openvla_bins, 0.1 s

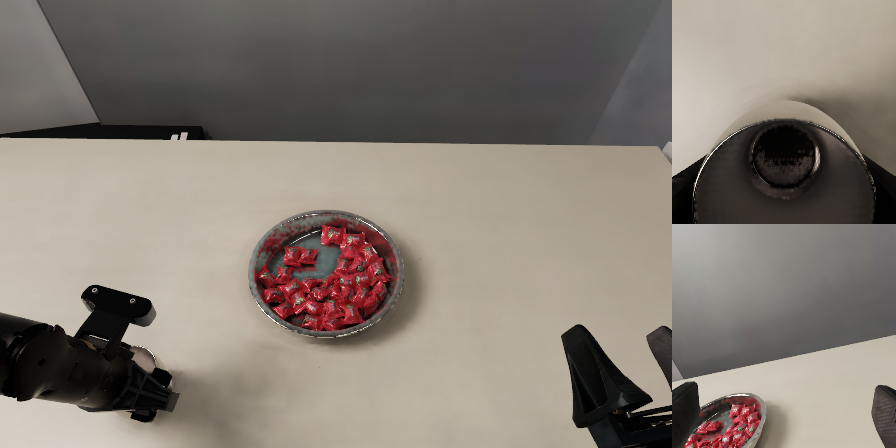R 250 104 386, -18 -74 64, 92 10 38, 100. L -246 202 548, 6 46 88, 96 22 -18, 74. Camera 581, 1 -66 -75

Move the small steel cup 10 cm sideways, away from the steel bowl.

128 128 128 128 128 128 255 128 128 128 128 128 128 244
